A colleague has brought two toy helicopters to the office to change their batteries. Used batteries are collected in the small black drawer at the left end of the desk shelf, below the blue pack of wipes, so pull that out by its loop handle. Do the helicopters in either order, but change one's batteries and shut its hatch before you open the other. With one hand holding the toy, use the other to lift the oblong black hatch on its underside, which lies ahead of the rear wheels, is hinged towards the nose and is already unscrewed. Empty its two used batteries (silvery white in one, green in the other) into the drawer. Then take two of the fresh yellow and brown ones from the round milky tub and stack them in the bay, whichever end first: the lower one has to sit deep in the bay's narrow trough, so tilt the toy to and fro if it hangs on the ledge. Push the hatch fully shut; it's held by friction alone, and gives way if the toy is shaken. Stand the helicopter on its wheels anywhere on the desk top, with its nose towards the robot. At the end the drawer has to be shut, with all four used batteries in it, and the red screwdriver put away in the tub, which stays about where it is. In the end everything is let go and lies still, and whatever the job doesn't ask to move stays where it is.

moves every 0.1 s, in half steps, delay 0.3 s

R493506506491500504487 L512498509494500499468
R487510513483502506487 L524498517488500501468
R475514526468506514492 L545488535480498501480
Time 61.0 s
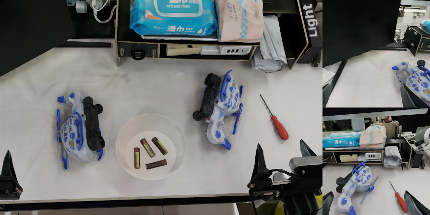C563 R569672318488508599599505511088 L426675312501510599600497500088

R467516536457508518500 L561482549472496502500
R459524544444510523500 L575482565469494501500
R454532550435512528500 L578486570469492501500
R446542550427512531500 L578494572471492499500
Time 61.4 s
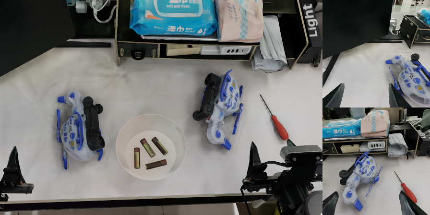C563 R565677321487525596599511510076 L434676316504524597600498496057

R442548549423512532500 L578500572471494499500
R437548546419510533500 L578506572473494500500
R436548544417510532500 L579510574476496502500
R452540530434508526500 L577512574478496501500
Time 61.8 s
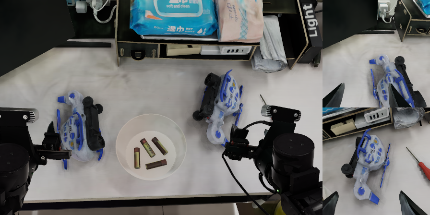C563 R556683331487562578596527495076 L451675329503545589600499497056

R464532514449506520500 L575512575480496501500
R482516502472504511500 L577514574482496502500
R493504496487502505500 L577518576482498502500
R501500494 L575520577484498502500
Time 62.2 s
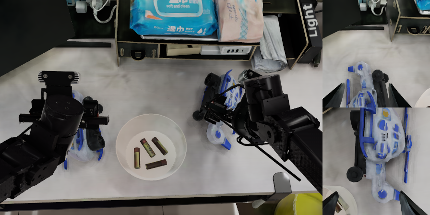C563 R545690339477587544590536475076 L467677344502559581600499498056

L575520575486498501500
L575520575488498501500
L577520576490500500500
L559518560492500502500
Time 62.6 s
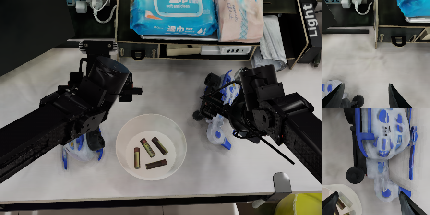C563 R543691340475589537589537471076 L481680358501566575600500499056

L543516543494500501500
L519506520
L503500505
L496496499
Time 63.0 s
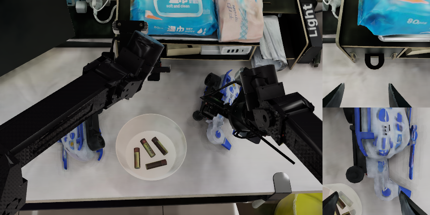C563 R543691339475590537588537471076 L496685373501571571600500499056

L498494500
L498494500
L498494500
L498496500
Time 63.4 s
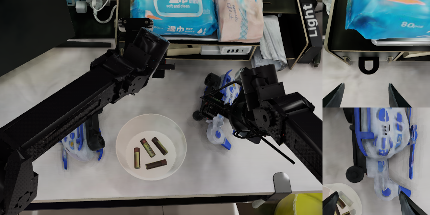C563 R543691339475590537588537471076 L498686375501571570600500499056

L498496500
hold
hold
L492510510
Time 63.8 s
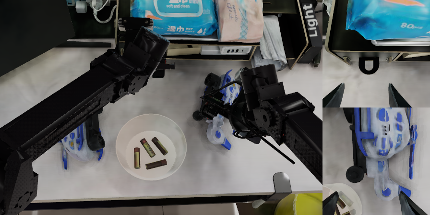C563 R543691339475590537588537471076 L498685375501572570600500499056

L488522519
L482544537
L478564546
L486558546
L497544542
L498536527
L498538511495502503500
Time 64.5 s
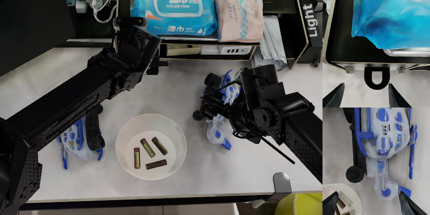C563 R543691339475590537588537471076 L495691381500571570600500501056

L497536507495502503500
L497536503492502502500
L498536500492504500460
L498536500492504500460
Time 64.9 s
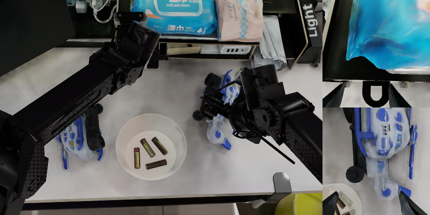C563 R543691339475590537588537471076 L495693386500569573600500501056

L501536498491506498460
L497530497494504499475
L495530497494502501488
L495530497492502502488
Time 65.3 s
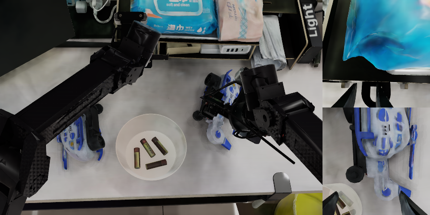C563 R543691339475590537588537471076 L495693387499569572600500501019

L495530489492502502488
L496530482492502502490
L495530460492502502490
L496530437491502504490
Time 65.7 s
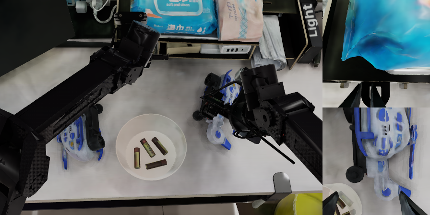C563 R543691339475590537588537471076 L495693387500569572600499501013

L493530417489502505490
L492528412489502505490
L491526408489502505490
L493526409491502504490
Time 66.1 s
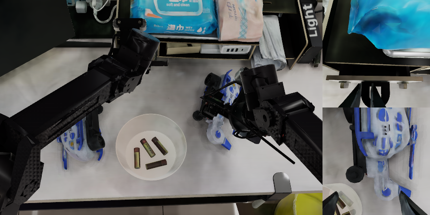C563 R543691339475590537588537471076 L495693381501568574600498500013

L493524415491502504490
L492522424491502504490
L493522444491502504490
L493522461491502506490
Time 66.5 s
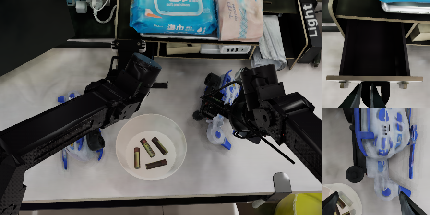C563 R543691339475590537588537471076 L495693368501568573600498500013

L495522477491502506490
L492522483491500506490
L492522485491500506490
L492522485491500506490
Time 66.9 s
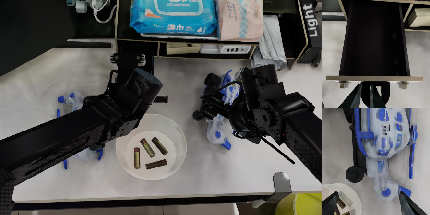C563 R543691339475590537588537471076 L495693359501568573600498500013

L492522485493502506490
L491522486493502506490
L493520487493502504490
L493518489493502504490
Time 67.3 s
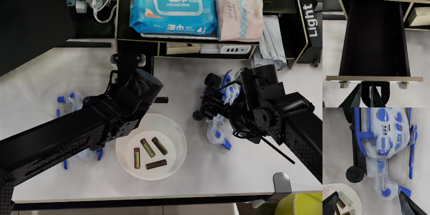C563 R543691339475590537588537471076 L495693359501569573600498500013

L495518489493502504490
L497514488493502504490
L499510486493502504490
L498508484495502503514
L496506484495502503508
L497502486497500503505
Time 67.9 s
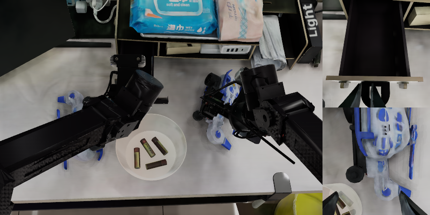C563 R543691339475590537588537471076 L495693359501569573600498501013

L500500490
L499490488
L500482482
L499466469
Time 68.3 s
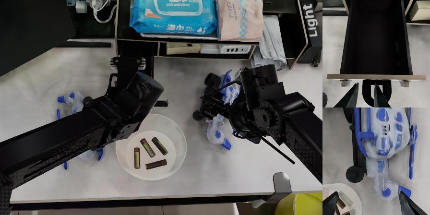C563 R543691339475590537588537471076 L494694357500570571600499501020

L500452463
L501448469
L504448483507498496500
L501464498507498496500
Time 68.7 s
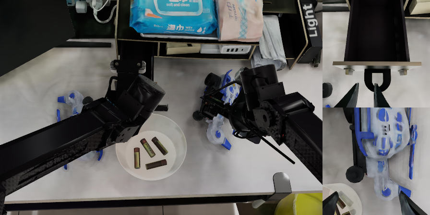C563 R543691339475590537588537471076 L494692353499572569600501500020

L504474507507498496500
L505476513509498494500
L505476513511498493500
L505476513511498493500
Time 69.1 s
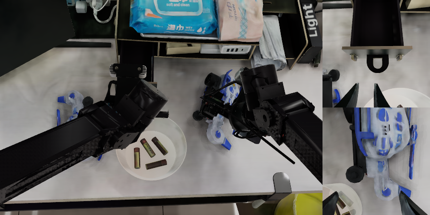C563 R543691339475590537588537471076 L494688346499574567600503499020

L505476513509498494500
L505480511507498496500
L504488507
L501492504
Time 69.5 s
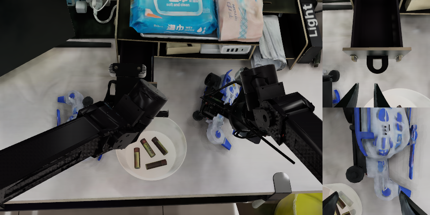C563 R543691339475590537588537471076 L494687347499573568600502499020

L500496502
hold
hold
hold
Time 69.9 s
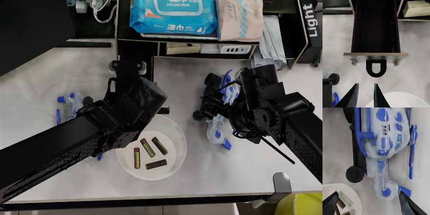C563 R543691339475590537588537471076 L494685348500571570600501500020

R494514508502500501500
R490528517504500501500
R482550529506500501500
R478562536508500500500
R480558536506500501500
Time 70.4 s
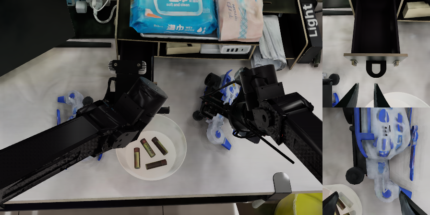C563 R543693340475589537588537471076 L495685348500571570600501500020

R485548530
R489530521
R493518512
R496506507
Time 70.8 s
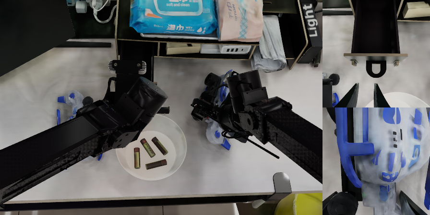C563 R539704345474589539588538472076 L495685348500571570600501500020

R499502502
R499500502502500500460
R499500502502500500460
R502502500501502498460
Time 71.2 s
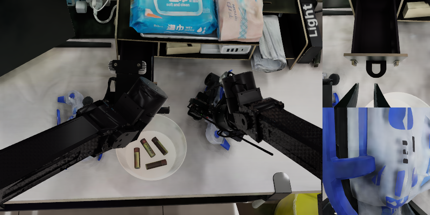C563 R538707347474588539588539472076 L495685348500571570600501500020

R502502500501502498460
R502500500500502500460
hold
hold
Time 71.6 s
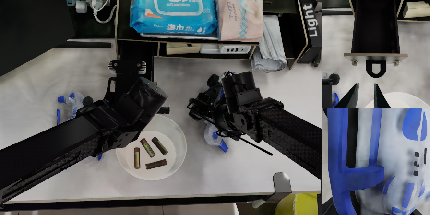C563 R538707347473588540588539473067 L495685348500571570600501500020

hold
R500486498 L508496490490506492540
R500472498 L516492480482514484540
R507456484503488497490 L533486457462530468540
R509442475512478497490 L544480442449540458536
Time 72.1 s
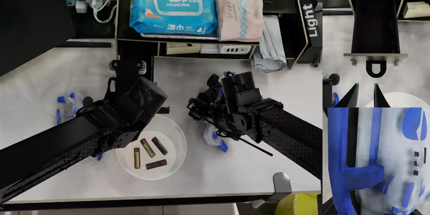C563 R538707347474588540588539472067 L495685348500572570600500499026

R514446462521458495490 L550480433442548452523
R518460446525444492490 L551480427439550451510
R517470443527436492490 L552480422437550451500
R514468447529434493490 L554478422437552451500
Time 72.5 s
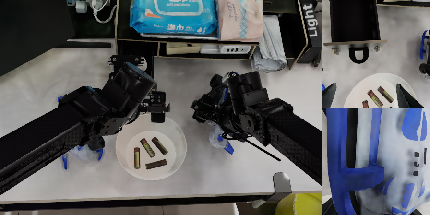C563 R540701342473588539590538479067 L500680341526582550597478485081

R511470450529434493490 L551480418437552451500
R509470449529434493490 L548476417437552449500
R504472446529432493490 L547470419437550449500
R501474442530430495490 L545466422437550449500
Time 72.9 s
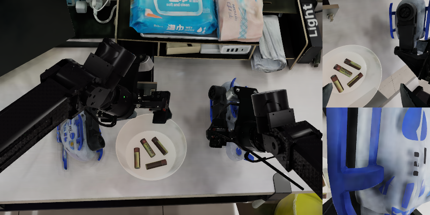C563 R544697332464585539593534510067 L507675332556581514582448475087

R496476439530430495490 L536470434449540457500
R492478438530430495490 L525472447459530466500
R486478433530430497490 L513478468477516479500
R484480430528430498490 L506484480487508487500
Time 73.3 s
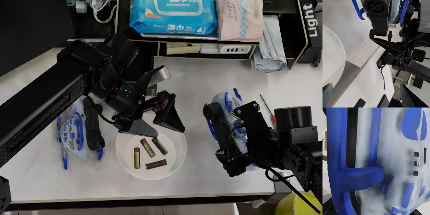C563 R548694321455581536584525549067 L515671321575558468555419480087

R478480425528428498490 L504488489492502492500
R474482422526428498490 L504490491492502494500
R472484435521440501490 L504490493492502494500
R474486449517454504490 L504490493492500494500
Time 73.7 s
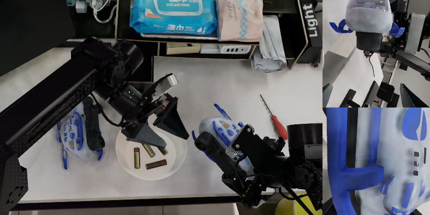C563 R549692307446579528555508583067 L517669315576543451542410487087

R479486472510472508490 L503494493493500496500
R483486488504486509490 L501496496
R485486495502492510490 L501496498
R485486497502494510490
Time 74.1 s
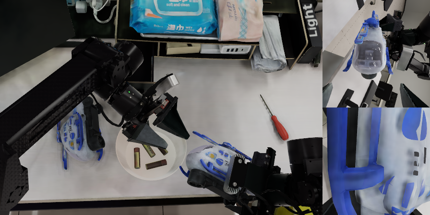C563 R548691297443580519527496596067 L518668315577540450540409488087

R485486499502494510490
R485486499502494510490
R489488498502496508490
R492492500501498506490
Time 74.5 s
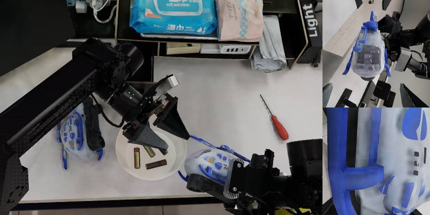C563 R547691296442579519524495597067 L518668314577539450539409490087

R496494499
R498496500
hold
hold
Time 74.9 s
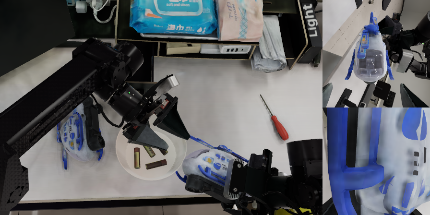C563 R546690296439577518523496597067 L518668314577539449539409490087

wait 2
L511504495500502502500
L522508489500506502500
L546516477499510502500
L559526470497512505500
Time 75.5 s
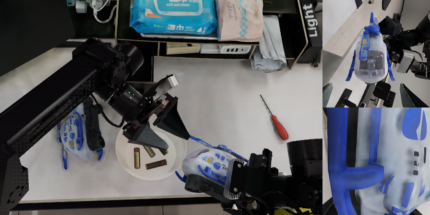C563 R546690296438577518523496597067 L518668314577539449539409490087

L560528467499510504500
L554526467499506502500
L542522476
L532522480
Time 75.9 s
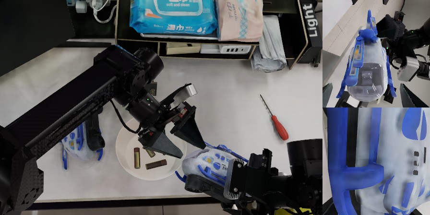C563 R546690296438577518523496597067 L525670311574539445539409489087

L520514487
L513506493
L504498499
hold
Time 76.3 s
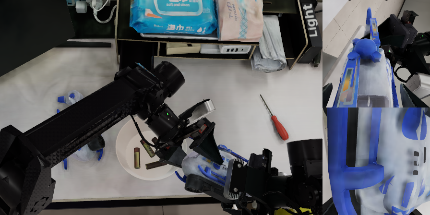C563 R546690296438577518523496597067 L534675305572538442540409489087

L498498500504500501460
L498498500504500501460
L498498500504500501460
L499500502504500501460
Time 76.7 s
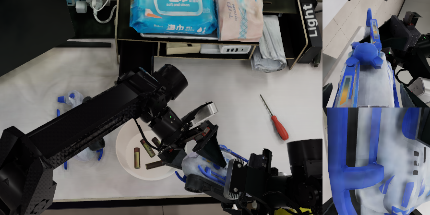C563 R546690296438577518523496597067 L536676304572538442540409489081

L500500500502500501460
L500502500502500501460
hold
hold
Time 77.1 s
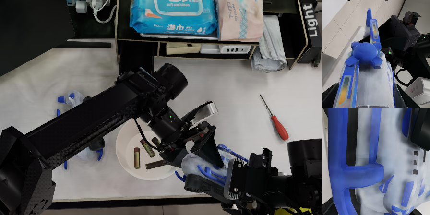C563 R545689296438576518522495597067 L535675304572538442540409489071

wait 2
R502502500500500498514
R502502500500500498514
R502502500500500498512
R504504499 L501486498492500494490
R504504499 L503482495492500492490
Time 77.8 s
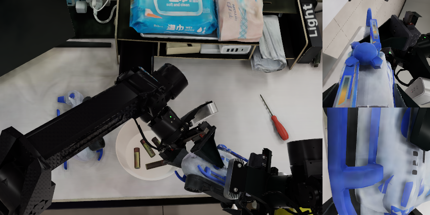C563 R545689296438576518522495597067 L535675304572539442540409489071

R502504500 L503484495492500494490
R502504500 L501488498495500495490
R504502501 L502490500
R504502501 L500492500
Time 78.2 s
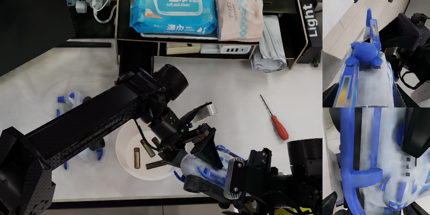C563 R545689296438576518522495597079 L535677304571543444543411486071

R521478495 L500496500
R537456489
R541436490491506504500
R537430491480510511500
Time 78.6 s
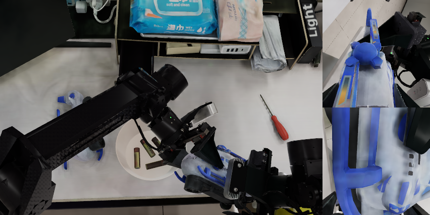C563 R546689296439577518523495597079 L535676304572540443541410488071

R516442515461528517500 L488496494496496501490
R494456534446542523500 L476494487490492500490
R482466545435554528500 L457480481481482496490
R480466548431558529500 L443470476473474492490
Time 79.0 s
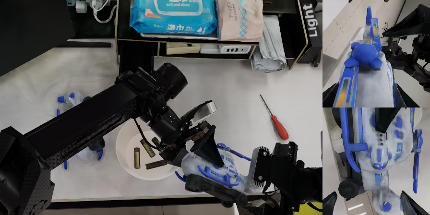C563 R554678296439577517530504595079 L535675304572539443540409489071

R480466548429560529464 L439464477469470491490
R478464548428560527464 L442462481467470491490
R478464548428560527477 L445468484467470491490
R479462550428560527494 L447470486467470491490
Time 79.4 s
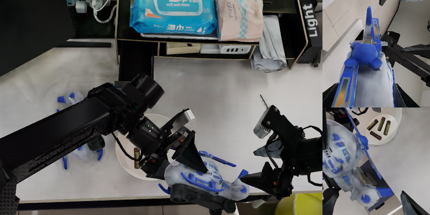C563 R552671305433573508554542573073 L525672299579531448540409506071

R479464550426560528500 L451474491470470493490
R479462552427560529500 L454474494470470493490
R479462552427560529500 L452476499468468493490
R479462552428560527500 L451476501466464494490
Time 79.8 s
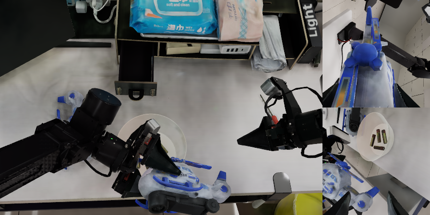C563 R549666314426567504565570531045 L515667294588519457534410529071

R481464552430558527500 L452476507463460492490
R484464553434556526500 L452480515461456493490
R485466551436554525500 L453484527459450493490
R485468549440552524500 L454486533457448492490
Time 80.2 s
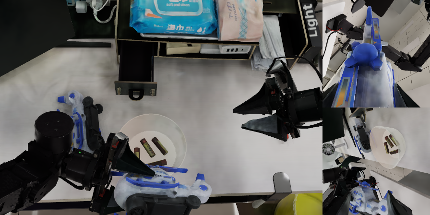C563 R546660325418558506554580474044 L504662291595508470523418553071

R476474538451536520500 L459492543455446492490
R468476530462522515500 L460496550455444492490
R450484514478500511500 L466504564455444492490
R437490504491484506500 L471512570455444490490
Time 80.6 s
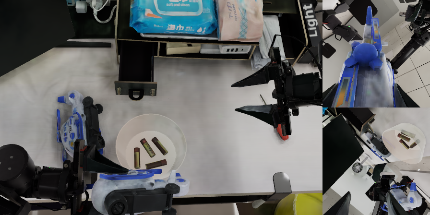C563 R543654336415550514526563427044 L494660290600499494505437578071

R430494498497474505500 L478522583455444490490
R431494494499474504500 L482522590456444490490
R445494492501478504500 L487520585467452491490
R458492495501482504500 L491516574478462493490
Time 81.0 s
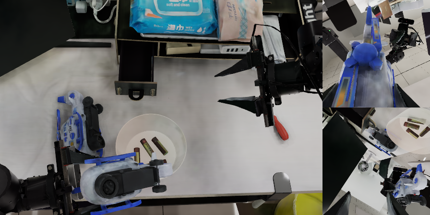C563 R533653339413549506524554420044 L488662297598499520481463591071

R479492497501490504500 L491502551492474494490
R491494496 L491490533501482496490
R497492497 L493486522505486497490
R500494498 L493488522505486497490
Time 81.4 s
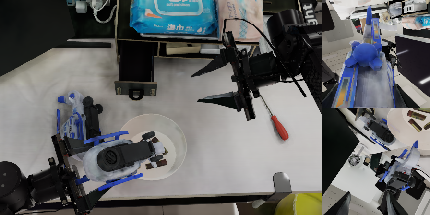C563 R524653338413548495534554423044 L487668307592505539463483591071

R498494499 L491490525505486497490
R500494498 L491488523505486497490
R500496500 L494490518503490497490
L496494511502492500490
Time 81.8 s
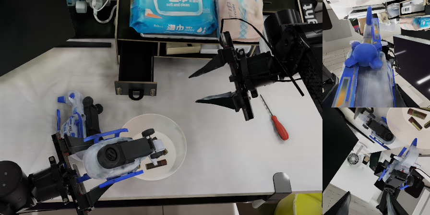C563 R523653338412548494535554423044 L487668309591504541460484590071

L497496507
hold
hold
hold
